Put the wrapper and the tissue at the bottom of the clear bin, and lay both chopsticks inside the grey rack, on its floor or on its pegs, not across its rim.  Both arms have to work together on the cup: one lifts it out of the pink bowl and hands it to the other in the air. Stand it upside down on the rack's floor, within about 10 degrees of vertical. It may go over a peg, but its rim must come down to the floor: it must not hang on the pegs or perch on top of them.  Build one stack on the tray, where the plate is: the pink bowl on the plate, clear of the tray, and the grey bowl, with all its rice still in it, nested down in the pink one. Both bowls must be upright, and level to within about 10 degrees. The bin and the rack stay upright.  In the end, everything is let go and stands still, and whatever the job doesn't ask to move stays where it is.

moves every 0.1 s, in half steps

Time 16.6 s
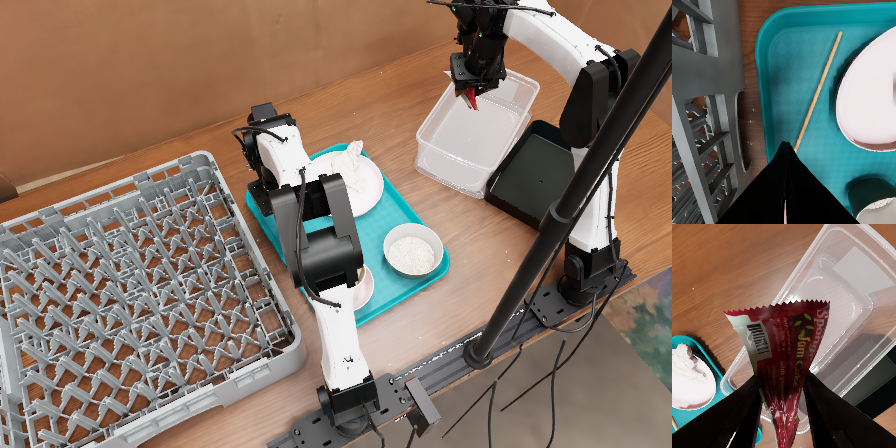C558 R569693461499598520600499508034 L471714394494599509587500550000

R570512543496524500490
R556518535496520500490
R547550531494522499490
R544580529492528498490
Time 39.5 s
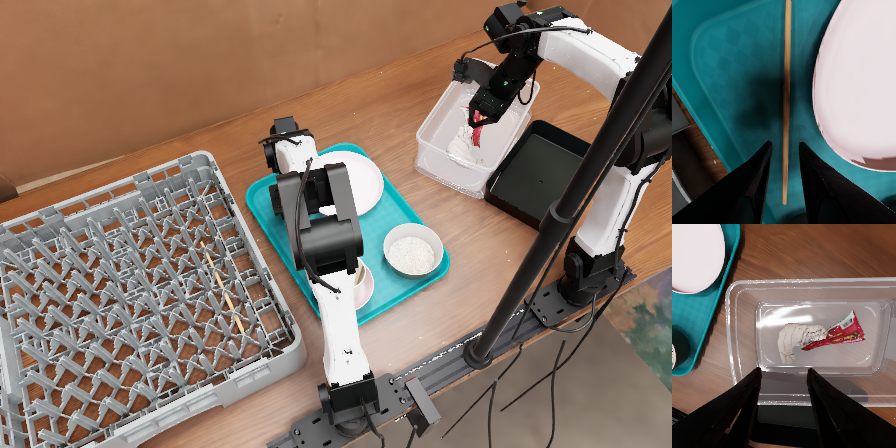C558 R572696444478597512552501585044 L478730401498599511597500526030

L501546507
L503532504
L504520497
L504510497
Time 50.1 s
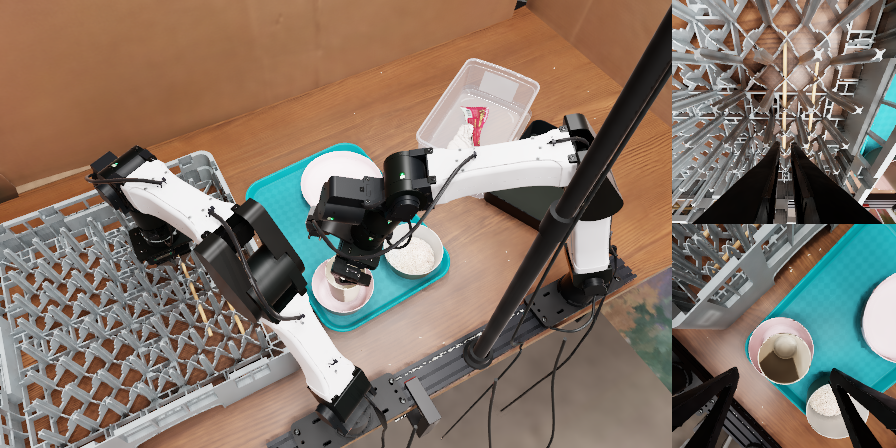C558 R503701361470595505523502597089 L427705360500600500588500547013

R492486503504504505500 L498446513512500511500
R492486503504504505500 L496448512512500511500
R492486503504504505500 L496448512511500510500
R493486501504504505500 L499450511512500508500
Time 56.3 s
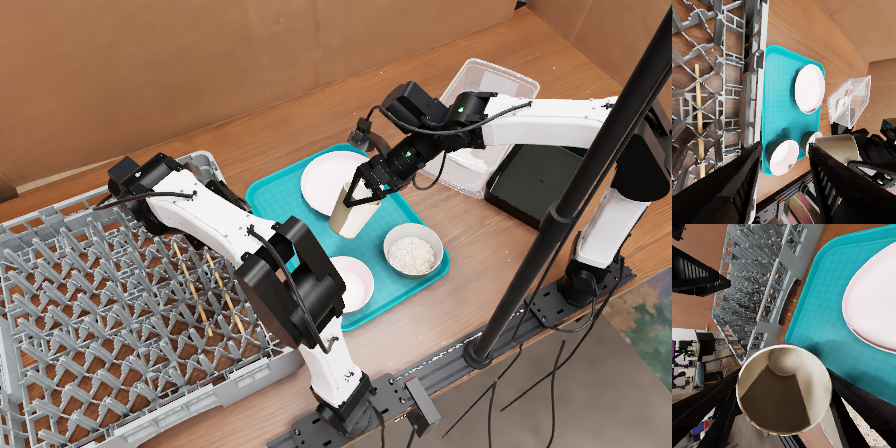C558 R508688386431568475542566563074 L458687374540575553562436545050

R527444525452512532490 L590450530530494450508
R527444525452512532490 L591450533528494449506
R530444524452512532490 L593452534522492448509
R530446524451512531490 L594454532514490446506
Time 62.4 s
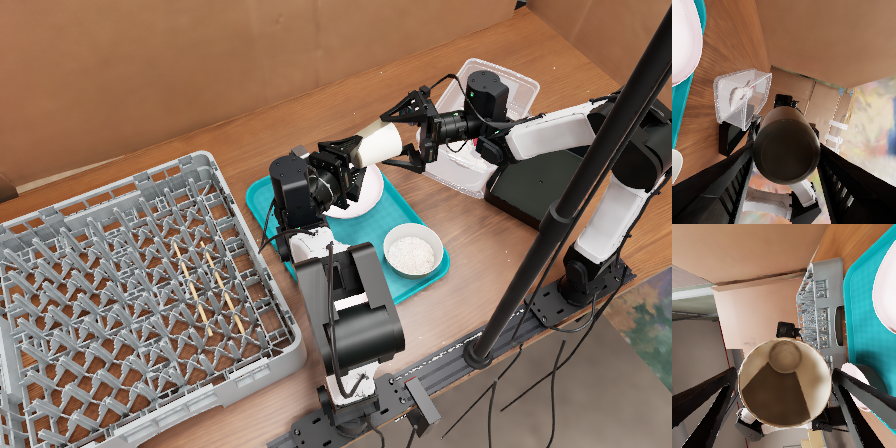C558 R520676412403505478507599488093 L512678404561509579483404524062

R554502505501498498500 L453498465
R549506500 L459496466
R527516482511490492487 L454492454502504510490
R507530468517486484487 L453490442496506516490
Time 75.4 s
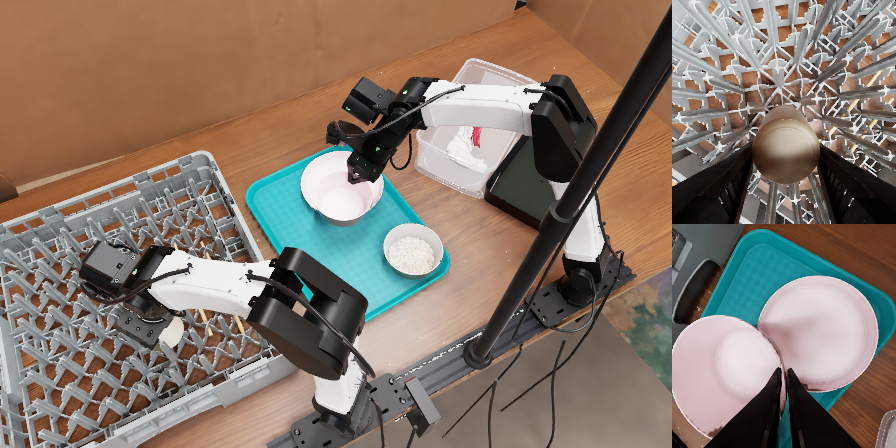C558 R507711414461592501541516590004 L421709334468594516542499591061

R503508564497494501496 L499532502
R498508578497492501496 L500536500
R501510559497492501496 L502530501
R504512563499494502496 L502522501
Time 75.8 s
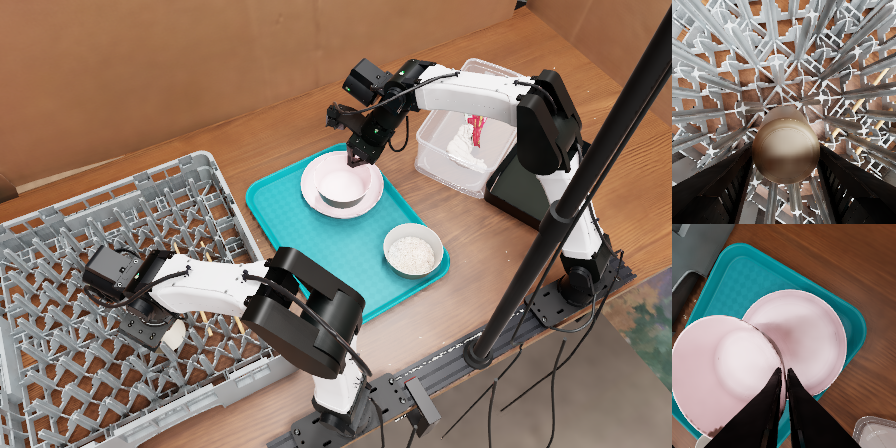C558 R507711426462592501541516590004 L421712334469594515542499591061

R504512567497494501496 L499516502
R498512575496492503496 L499514502
R500542561496492503496 L499514502
R503570542499494502496 L499514502
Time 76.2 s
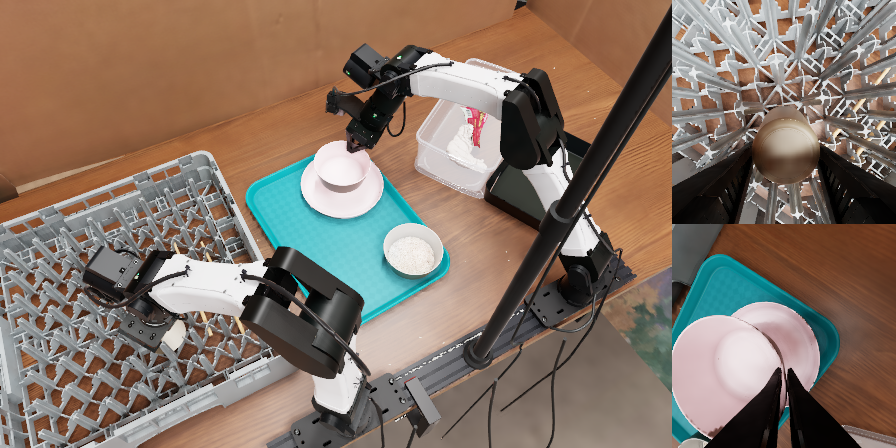C558 R506713437461592501540516590004 L421713334469594515542499591061

R503574517497494501496 L499512502
R508570497495494497496 L500506500
R514568487491494495496 L500502500498500499514
R515568488491494495496 L498502499500500500512
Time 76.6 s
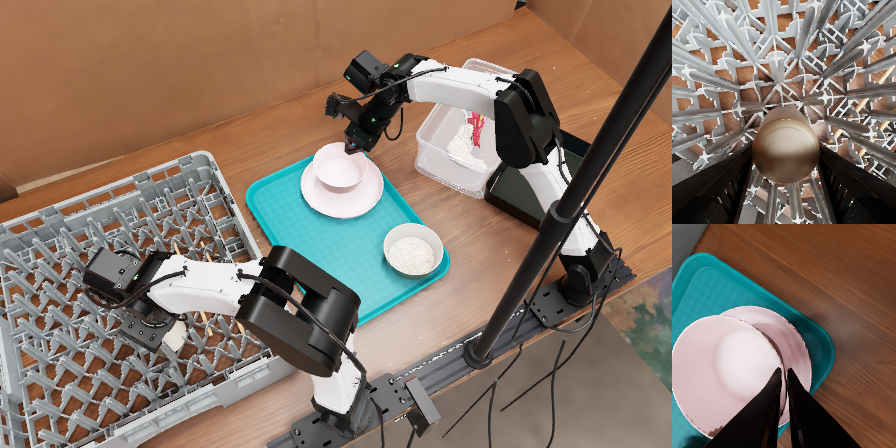C558 R505719440459591503540515591004 L421714334470594515542499591067

R516558486491496495496 L498478499500500500510
R516548486491496495496 L500458500
R515538488491496495496 L499428502
R514534489493496496496 L495404504
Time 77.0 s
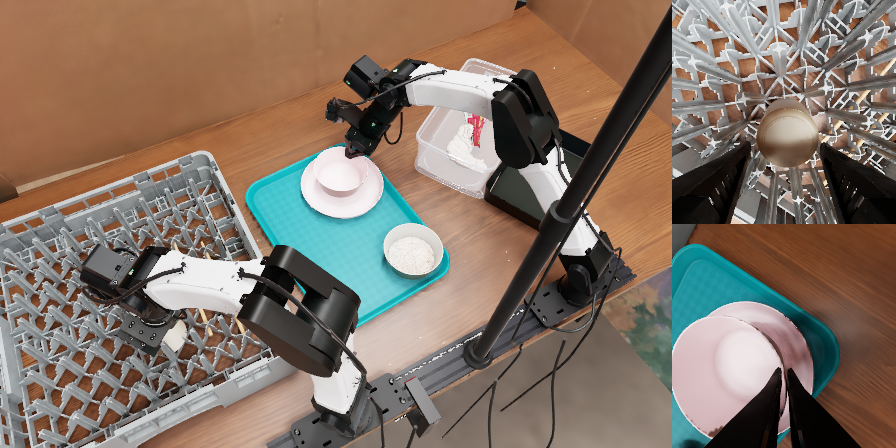C558 R505721439460591502539515591004 L423711332475596512542500591073

R512534490493496496496 L493384505506500510500
R513534488493496496496 L496374503506500514500
R513528491493498496496 L501378503508500515500
R509518496496498498528 L504384502508500515500
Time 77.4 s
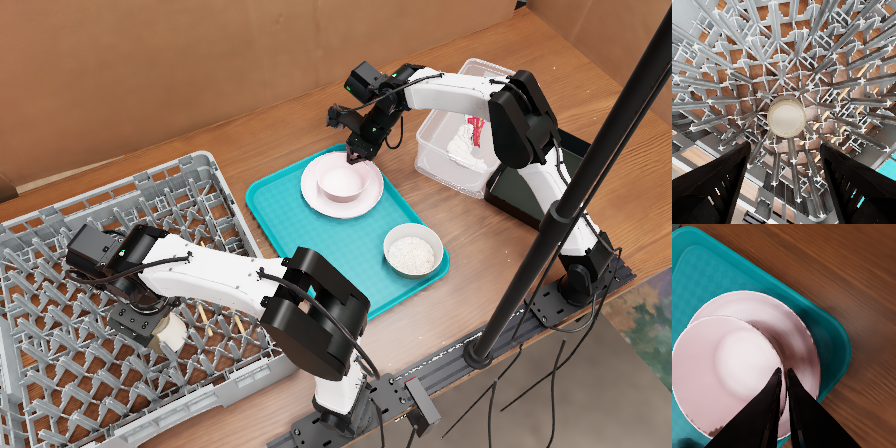C558 R506725437461592499538517591009 L425697332475596511542500591073

R503508499498498499528 L507390499507500513500
R503480499498500499519 L502414501507500513500
R503450499 L496438503507500513500
R499418502 L498458504506500510500
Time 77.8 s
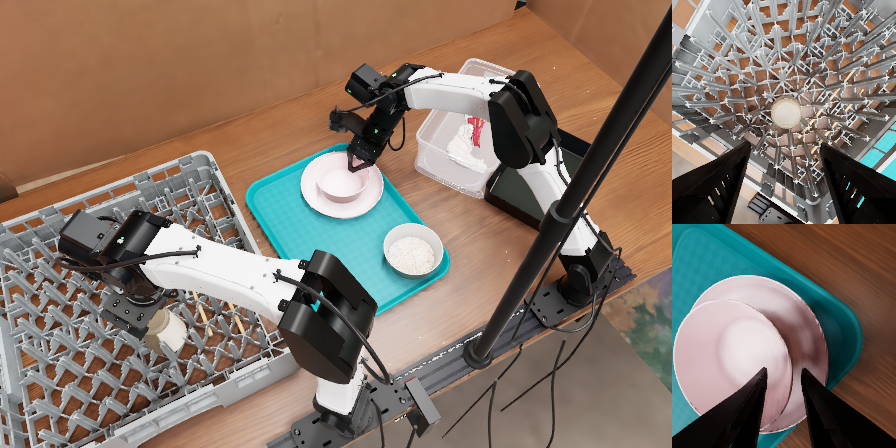C558 R508724435465593494538520590032 L425689331473596512542501591073

R487388512508500506500 L499464502505500507500
R486380513511500510500 L498464504505500507500
R506400492512502513500 L498464504505500507500
R529422470510506512500 L498470504505500507500
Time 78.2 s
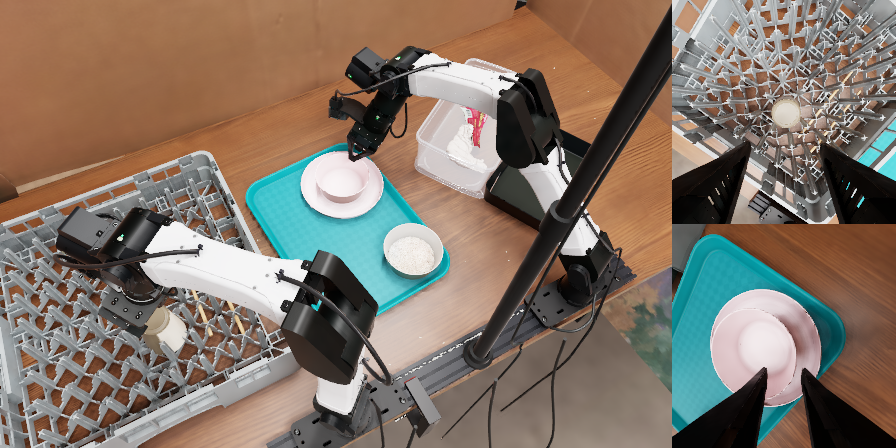C558 R509715434464593495538520590032 L425687332471595513542501591073

R544430453507508508500 L499480502504500505500
R549436449505510507500 L500490500
R550448442505510507500
R552460439504510506500
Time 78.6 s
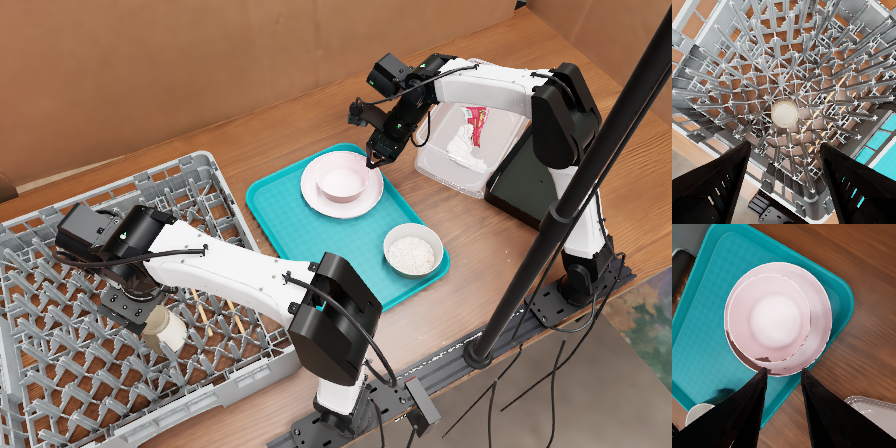C558 R519712425463593496540520590032 L425685332470594514543500590073

R551466436504510506500
R551468436504512506500
R550468438504512505500
R549470440504512505500
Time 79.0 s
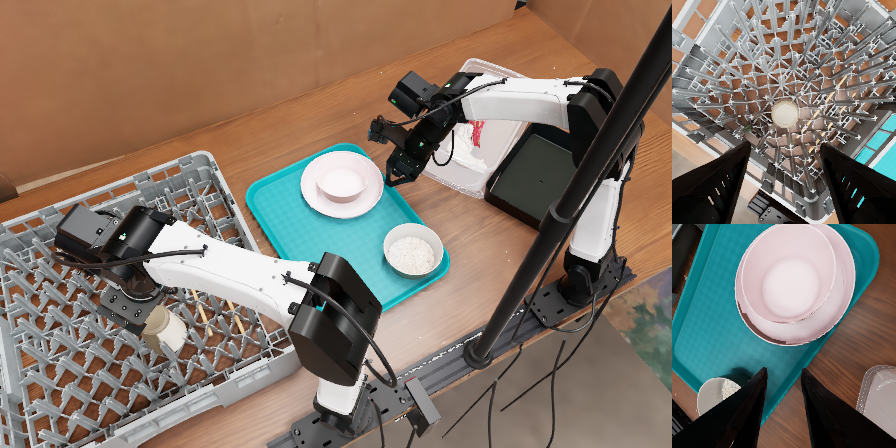C558 R528712414462592496542521588032 L425685332470594514542500591073

R551474441506512505500
R552478443506512505500
R552480446505514503500
R546482454505514503500
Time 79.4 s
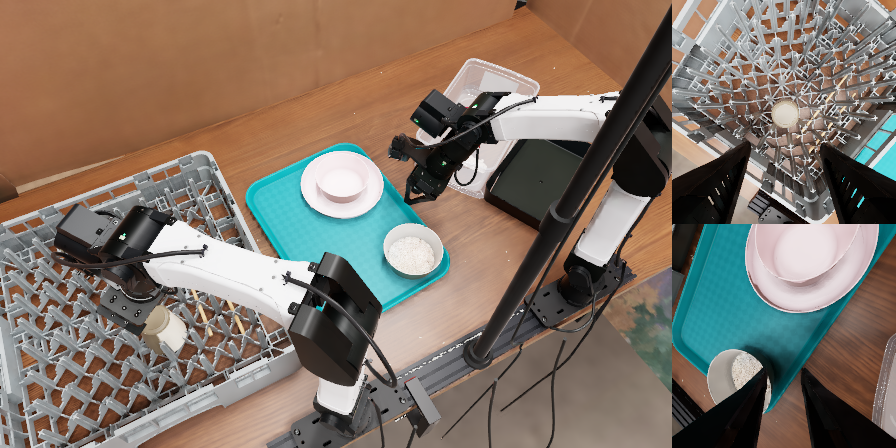C558 R538712403461592496544522587032 L425685332470594514542500591073

R541482460507512504500
R532484469507512504500
R521482481507510504500
R515482488507510504500
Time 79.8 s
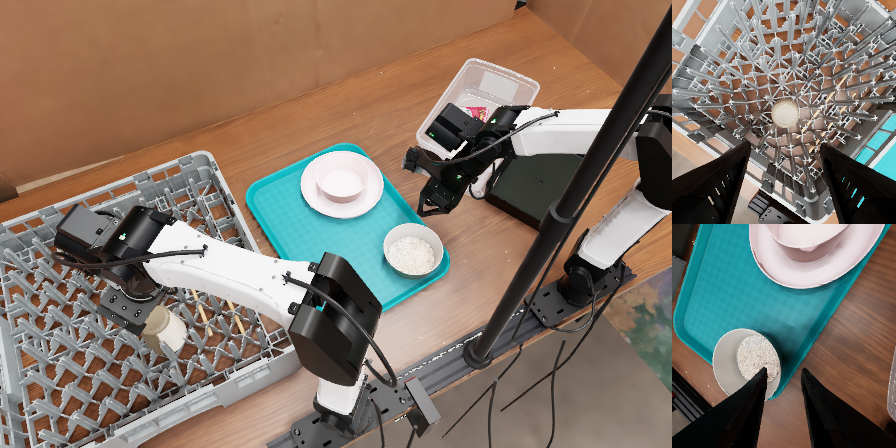C558 R543712397461592497546522586032 L425685332470594514542500591073

R514484489507508504500
R514484489507508504500
R513484491507508504500
R513482493507508504500
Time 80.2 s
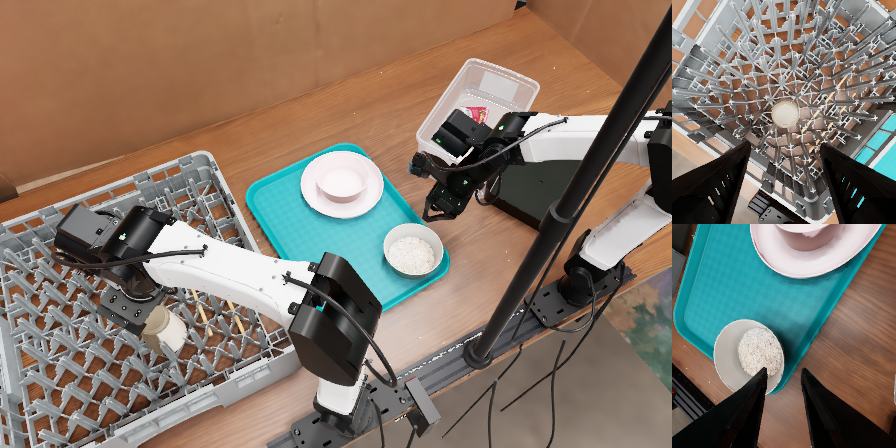C558 R545713394461592497547523585032 L425685332470594514542500591073

R510482494507508504500
R510484494507508504500
R509484496507508504500
R507484499507506504500
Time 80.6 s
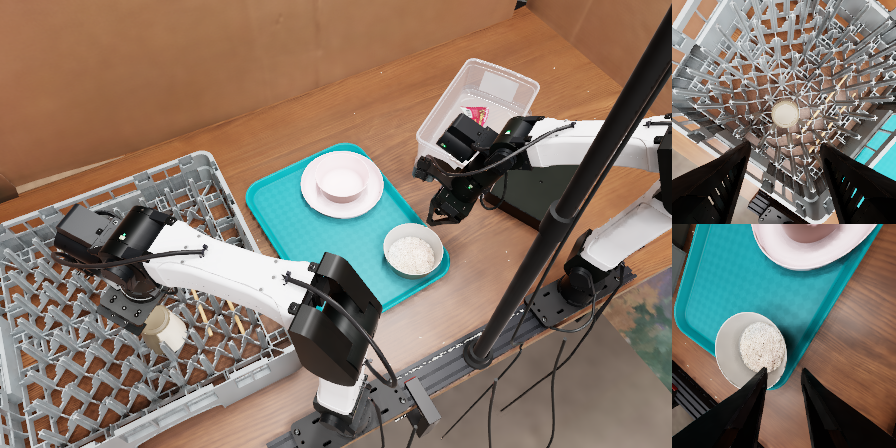C558 R547713392461592498548523585032 L425685332470594514542500591073

R503482504507506504500
R500484504507506504500
R499484506507506504500
R499484506508506502500
R499482506508506502500
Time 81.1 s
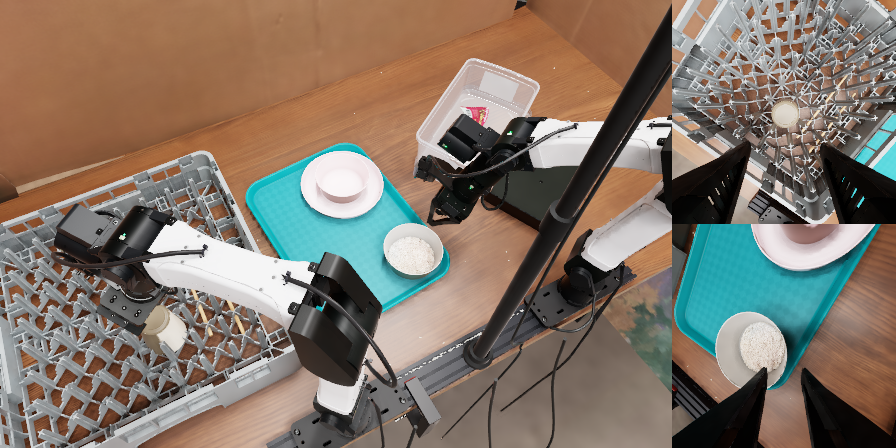C558 R547712392460592499549522584032 L425685332470594514542500591073

R500486504505504503500
R500490504
R501496503
hold
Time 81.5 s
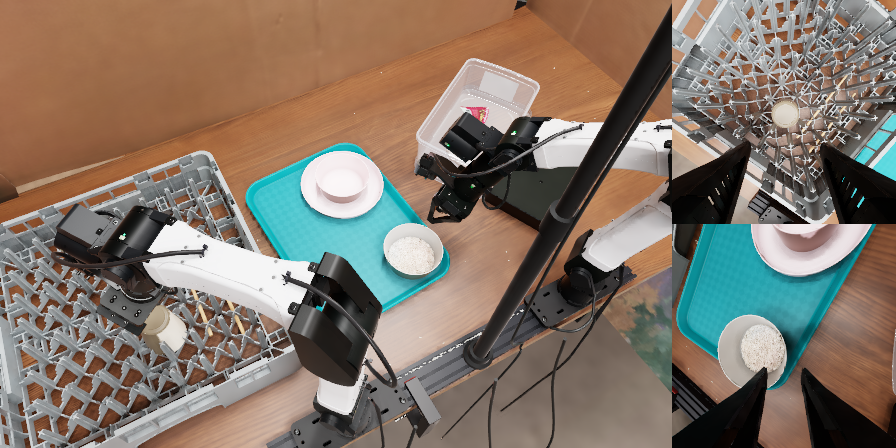C558 R547711392459591501550521584032 L425685332470594514542500591073

hold
R496520500
R489544499
R491556495
R498564490496500491500
